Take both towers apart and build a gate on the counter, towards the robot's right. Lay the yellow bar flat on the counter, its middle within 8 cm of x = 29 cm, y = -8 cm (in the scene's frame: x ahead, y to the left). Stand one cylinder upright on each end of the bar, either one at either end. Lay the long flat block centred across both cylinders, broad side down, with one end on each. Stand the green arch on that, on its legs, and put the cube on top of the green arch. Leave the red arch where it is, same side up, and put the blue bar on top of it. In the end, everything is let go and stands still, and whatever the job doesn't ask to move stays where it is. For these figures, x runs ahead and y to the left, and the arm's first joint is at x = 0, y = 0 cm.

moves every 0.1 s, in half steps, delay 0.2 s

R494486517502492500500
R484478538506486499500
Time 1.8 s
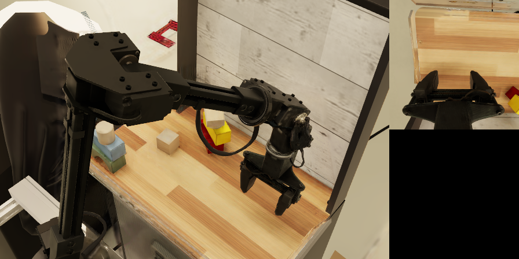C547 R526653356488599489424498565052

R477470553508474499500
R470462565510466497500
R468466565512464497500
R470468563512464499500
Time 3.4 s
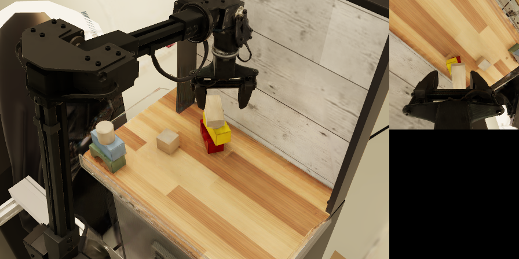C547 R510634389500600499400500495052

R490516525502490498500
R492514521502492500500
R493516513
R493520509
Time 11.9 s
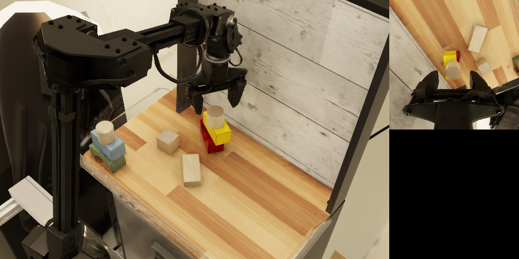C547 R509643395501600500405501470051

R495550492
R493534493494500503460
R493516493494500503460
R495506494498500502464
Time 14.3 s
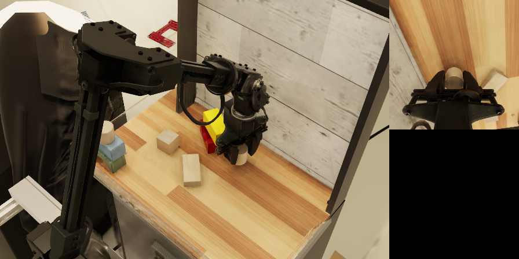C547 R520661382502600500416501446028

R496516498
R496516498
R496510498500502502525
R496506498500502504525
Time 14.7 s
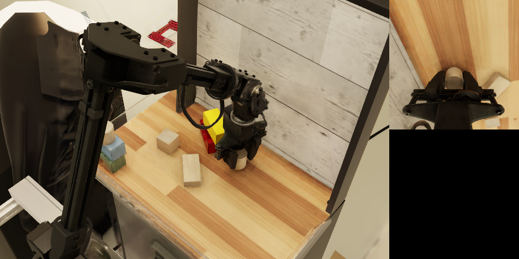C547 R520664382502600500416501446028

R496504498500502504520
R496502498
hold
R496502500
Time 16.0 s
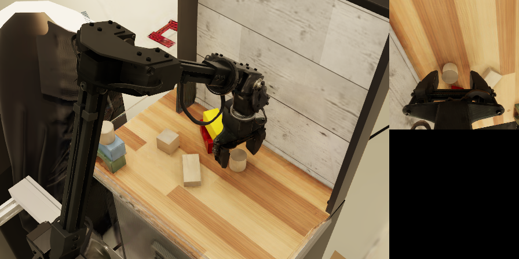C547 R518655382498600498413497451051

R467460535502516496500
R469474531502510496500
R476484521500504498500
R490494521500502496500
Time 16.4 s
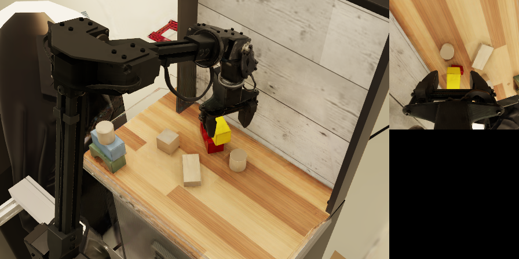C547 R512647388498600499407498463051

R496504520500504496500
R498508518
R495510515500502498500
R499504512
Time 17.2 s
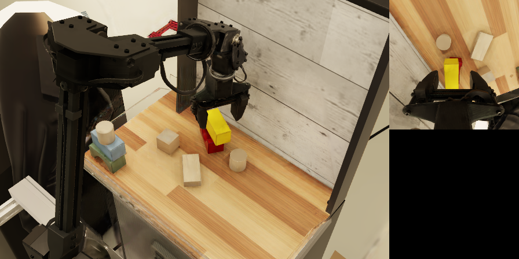C547 R511649392499600499406499466051

R501500508
R501496506
R501496506
R501496506
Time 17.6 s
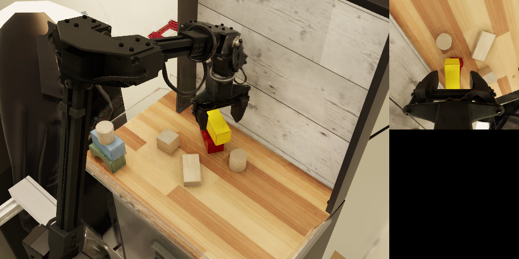C547 R511650393499600499406499466051

R501496506
R501496506
hold
hold
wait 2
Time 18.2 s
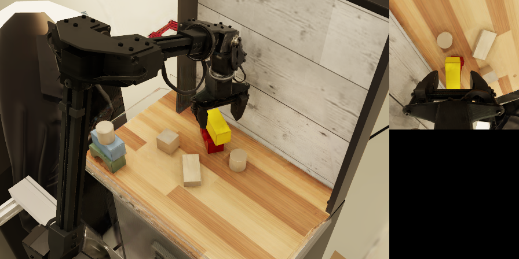C547 R511650394500600500406500466051

R498516496498500500500
R493536491496500502500
R493548489494500505500
R493554489494500505500
R495536490496500502460
R493518491496500502460
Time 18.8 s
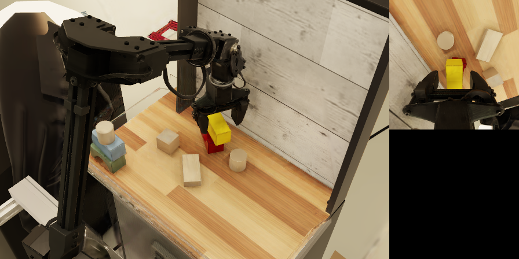C547 R511656394501600500406501466051

R495508494498500502463
R495506494498500502473
R501486488498498502473
R504466480500496500473
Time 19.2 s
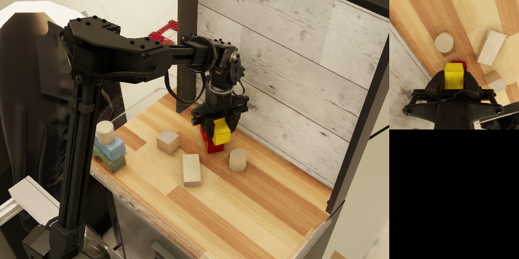C547 R511657394501600500406501466028

R512464457500492500490
R520466438502490500490
R521474434500494500490
R519486432502492500490
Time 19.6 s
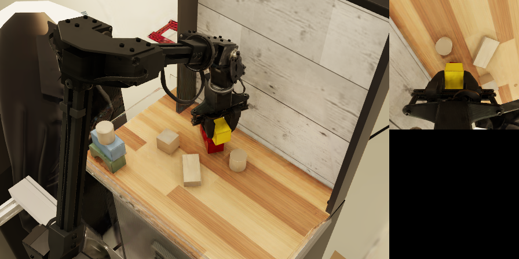C547 R512653387501600500408501460028

R517496428502488502490
R514500434502492502490
R516510438502494500490
R514520440500492502490
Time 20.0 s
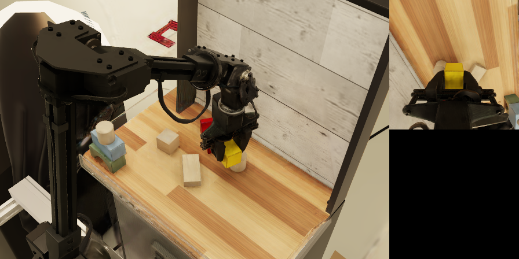C547 R515652374501600499412500452028

R508516457
R505520473500500502490
R502528480
R500532478498498504490
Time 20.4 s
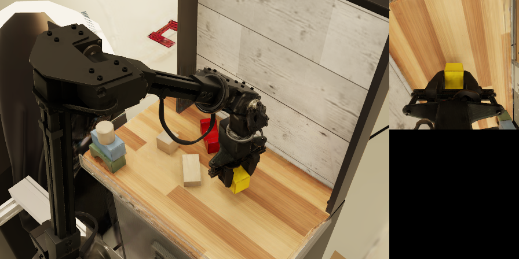C547 R517655367502600500415501447028

R498520484
R499518492
R499520494
R495522492
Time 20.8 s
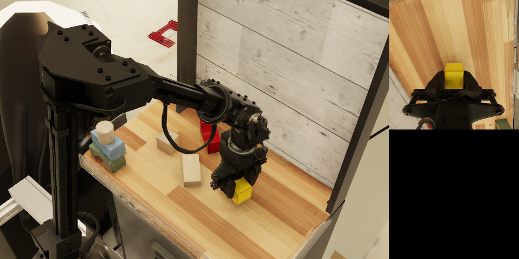C547 R518659365502600500416501446028

R495518492
R497516494
R497516494
R497518494
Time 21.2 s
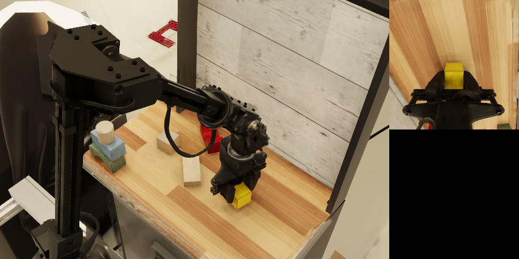C547 R518662364502600499416501446028

R497512494
R497506494500502504524
R498504496500502502524
R499502494500500502520
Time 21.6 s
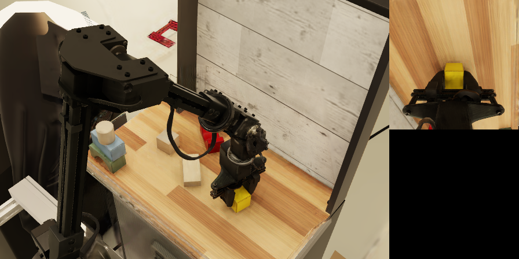C547 R518664364501600500416501446032

R499502494
R497504494
R498502496
R498502496
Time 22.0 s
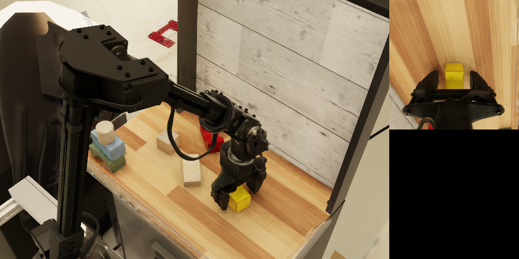C547 R518665364501600500416501446051

hold
hold
hold
hold
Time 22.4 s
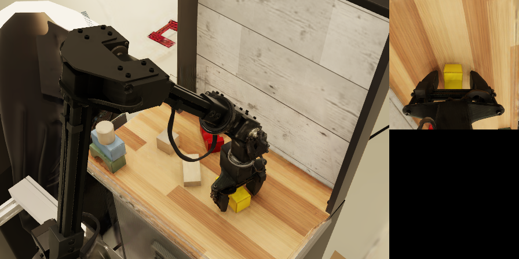C547 R518665364500600500416500446051

R502478502
R505456506502500498500
R507432505
R508412503501496494500
R485424514501500494500
R460446522504504496500
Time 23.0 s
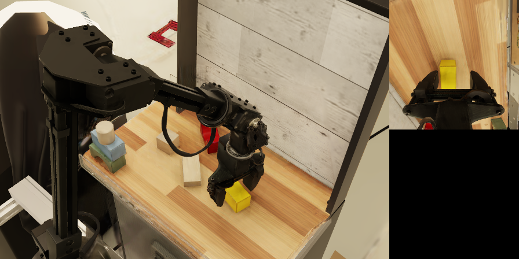C547 R516655363497600498416496446051

R452460525502502496500
R442468528500504498500
R435474529500506498500
R433474529500504496500
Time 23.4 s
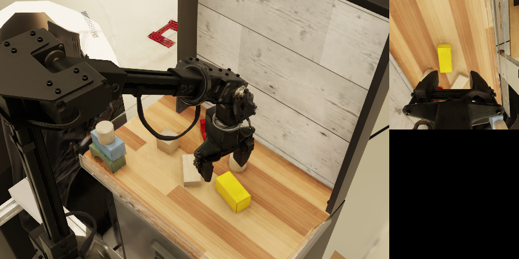C547 R508646367499600499412499452051

R431478529500504498500
R431482531500504498500
R431484529500504498500
R431484531502504496500
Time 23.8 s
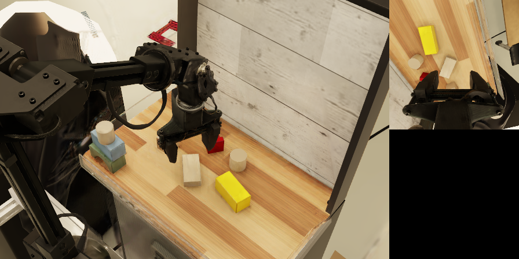C547 R495643372499600499409499459051

R431484533502504496500
R433484531502502498500
R435490531502504498500
R437496528500504498500
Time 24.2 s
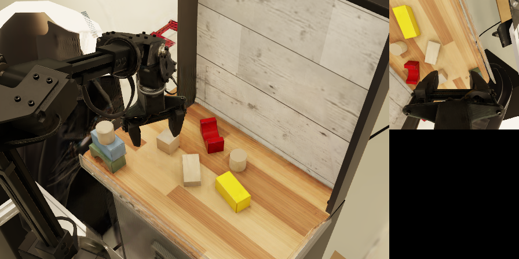C547 R482641378499600499406498465051

R456496523
R462496520500498498500
R466496518
R468496517502500498500
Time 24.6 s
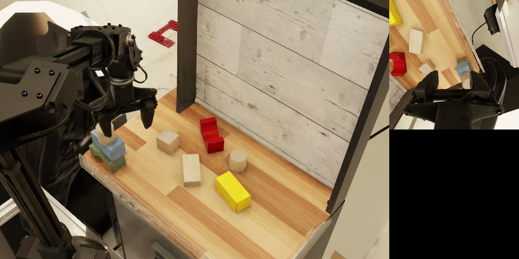C547 R473641381499600499405498470051

R473498515
R480498516
R483498516504500498500
R485500514
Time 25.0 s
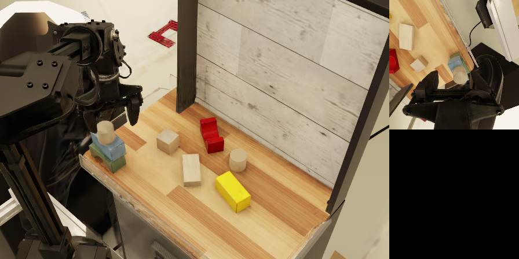C547 R467641383499600498405498470051

R489498511
R489500511
R489504511
R487504511
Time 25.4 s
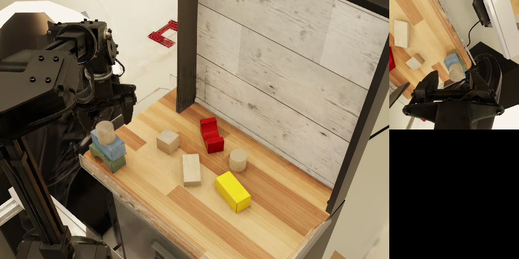C547 R465641384499600499404498471051

R491500511
R497498508
R499496508
R499496508
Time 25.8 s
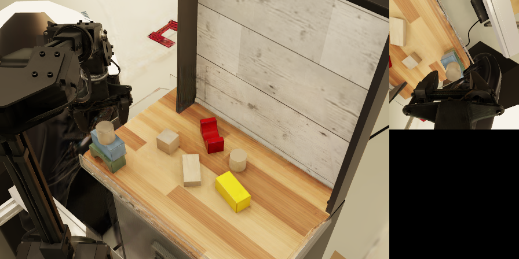C547 R464643385499600498404498471051

R499496508
R499496508
R498496504
R500498502
hold
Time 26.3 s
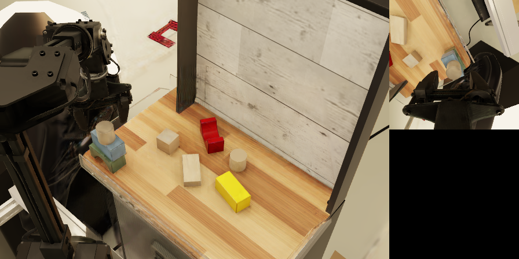C547 R464642386499600499404499470051

hold
R499516494498500498500
R501534488
R499546488
R499552488494500501500
R499534492494500501460
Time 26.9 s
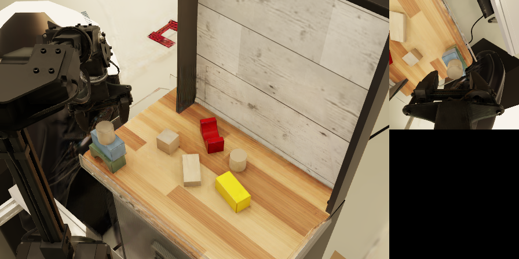C547 R464646386500600502404501470051

R499516490494500501460
R499504492498500500463
R499504492498500500472
R511490491498500500472
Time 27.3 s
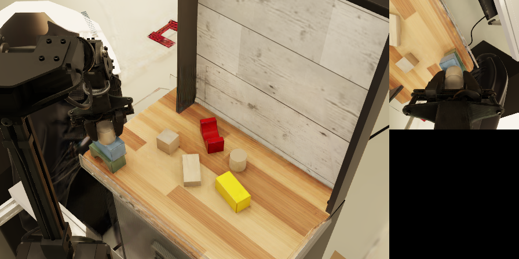C547 R464650386500600500404501470028

R523476486498500500472
R546478477
R567482471
R565490469
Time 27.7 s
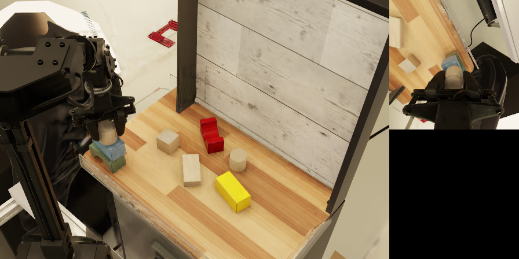C547 R467648385501600500405501469028

R567494471500506502490
R571498471
R565500469502506502490
R565504471502506502490
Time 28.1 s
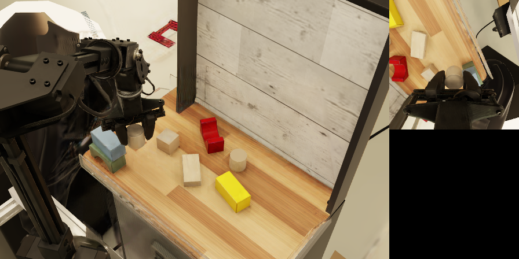C547 R481646380501600500405501468028

R567506471
R570508473500506500490
R570510473500506500490
R569512469
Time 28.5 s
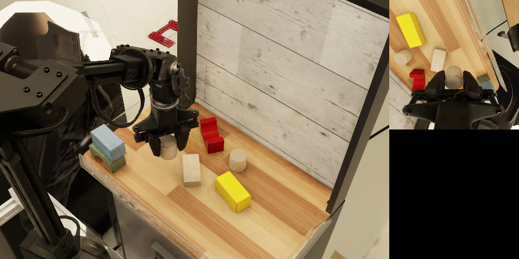C547 R493647374501600500405501469028

R564508474
R562510474
R558512476
R542508482
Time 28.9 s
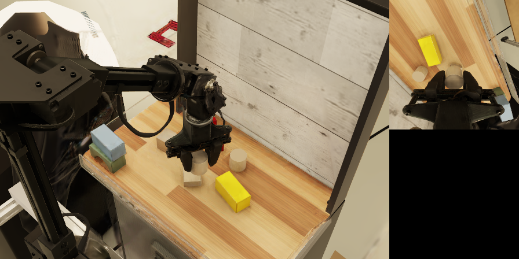C547 R505649368501600499405500469028

R535508484
R535508486
R531508489
R525508489
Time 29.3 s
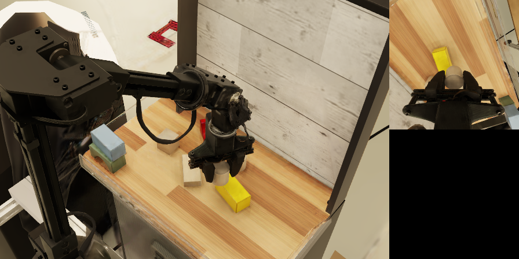C547 R512651365501600499405500470028

R521508492
R519506492
R516504494
R514506497
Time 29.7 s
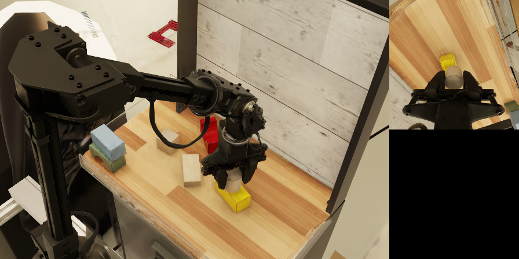C547 R516653363500600499405500470028

R514508497
R514510495
R510506497
R506500499
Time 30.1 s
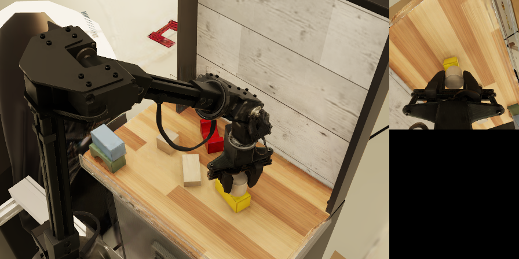C547 R518655363500600499405500470028

R504498500
R504498500
hold
hold
hold
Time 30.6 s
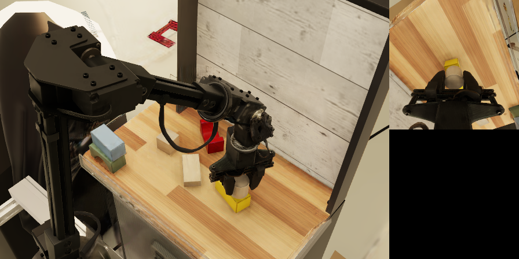C547 R518655363500600499404500470028

hold
hold
hold
R490510501500498502490
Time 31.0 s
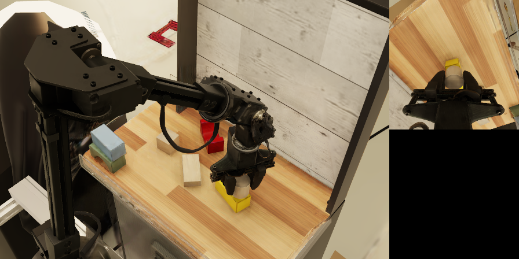C547 R518655363500600499404500471028

R480522502498496504490
R482522500496498504490
R488518499
R490514499498498504524
R492508499498498502524
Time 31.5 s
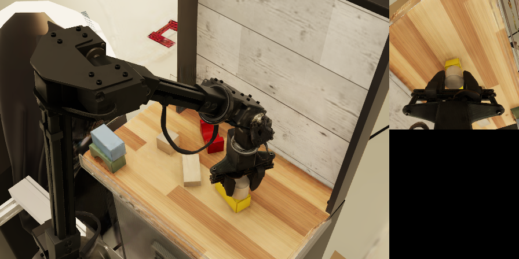C547 R518657363500600500405500470028

R492506499498500502519
R492504499
R498482500500500500500
R504460504502500498500
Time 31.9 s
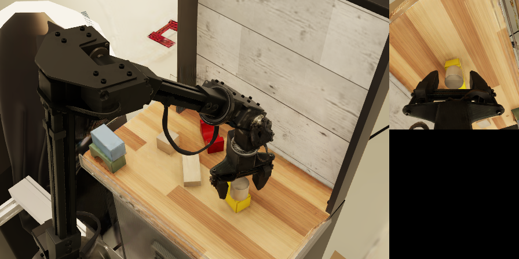C547 R518658363500600500405500470051

R503448508502502498500
R503444510
R503466534500508498500
R506486560496512498500
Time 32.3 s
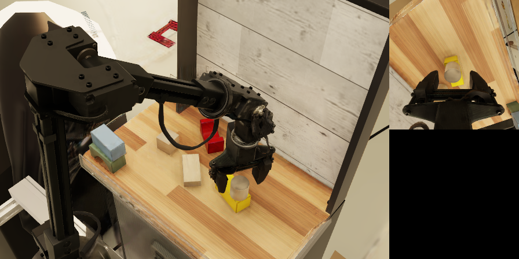C547 R518651363499600500404499470051

R501504566496510500500
R496518557496510500500
R495514535496506500500
R499514528498504500500
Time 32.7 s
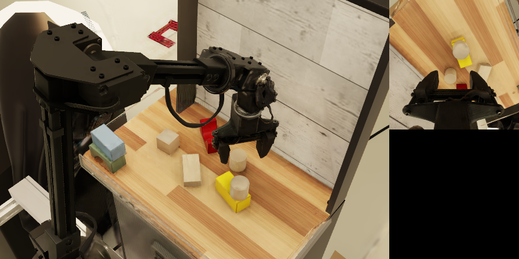C547 R519649375500600501402500482051

R501514528500506498500
R500516524500506498500
R500514520
R501514514498502498500
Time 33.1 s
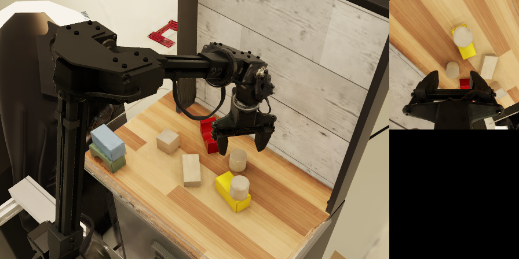C547 R519652380500600501401500486051

R501514512
R499512510500502498500
R501510508
R501512506
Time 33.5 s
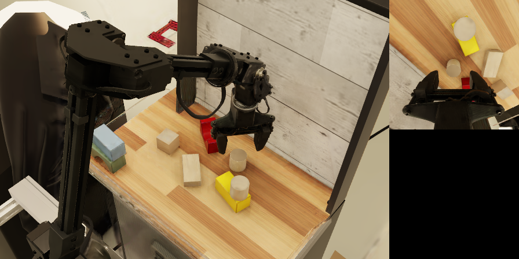C547 R519655383500600501401500488051

R498514504
R498508504
R498502504
hold
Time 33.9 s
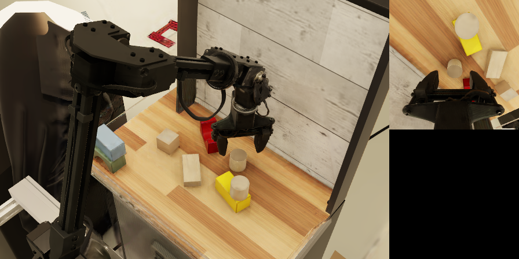C547 R519657383500600501401500488051

hold
hold
hold
hold
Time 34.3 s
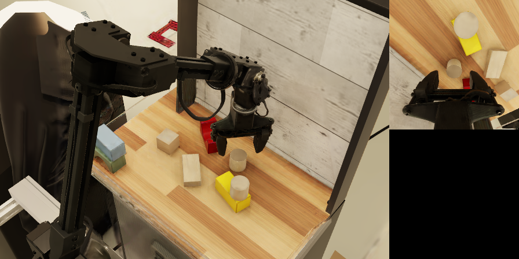C547 R519657383500600501401500488051

hold
hold
R498516496498500502500
R493530495496500502500
R493544493
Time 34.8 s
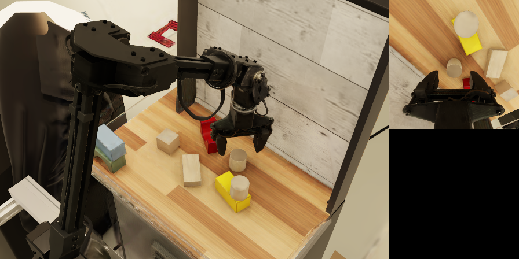C547 R519657384501600501401501488051

R495552494
R493534493498500502460
R493516493496500504460
R496504496498500502463
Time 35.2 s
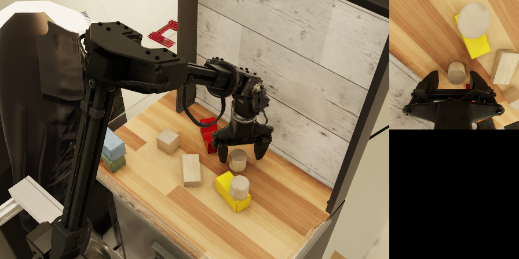C547 R520665384501600500401501488037

R496504496498500502472
R498484498500500500472
R500462502502500500472
R495444490500498502490
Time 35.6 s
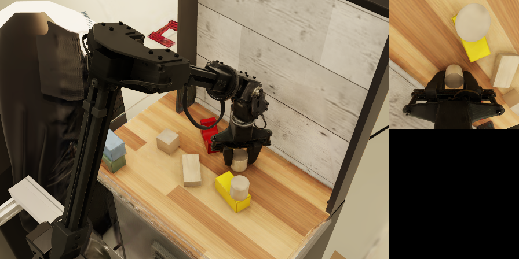C547 R519665384501600500401501488029

R492430479500494502490
R489438467502490500490
R484454459502488500490
R483478455502490500490
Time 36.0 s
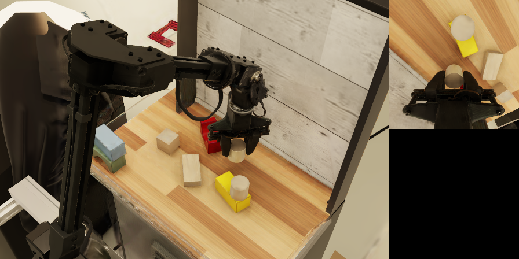C547 R517654381500600500401500483029

R488492463504492498490
R495496474
R496500480502496500490
R496508480
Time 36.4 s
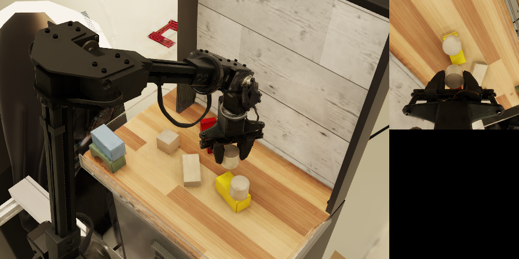C547 R514651374500600500403500478029

R494510482
R499504488
R499506490500498500490
R499510490
